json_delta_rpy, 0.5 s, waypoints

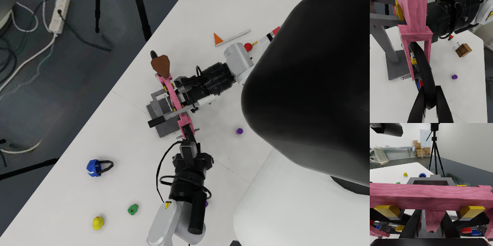R 322 -33 171, 48 81 -34, 86 -52 0, 32. L 183 54 161, 35 -80 -50, -78 -54 32, 16. Camera 187 109 928, 9 -13 -99, -82 -57 0

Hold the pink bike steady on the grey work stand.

{"right": {"position": {"x": 2.6, "y": -1.9, "z": 0.1}, "rotation": {"roll": 0.5, "pitch": 1.1, "yaw": -0.5}, "grip": 0.36}, "left": {"position": {"x": 0.3, "y": -0.1, "z": 1.0}, "rotation": {"roll": -0.2, "pitch": -0.2, "yaw": -0.1}, "grip": 0.00}}
